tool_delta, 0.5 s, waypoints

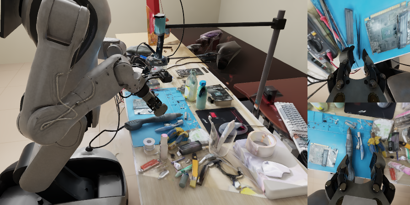R 26 505 803, 59 78 20, 33 0 -95, 66. L -90 590 1106, 39 92 -7, -18 1 -98, 21. Camera 618, 0 51 86, 100 0 0

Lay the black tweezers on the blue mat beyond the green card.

R500500500500500500501 L495501512500500500499
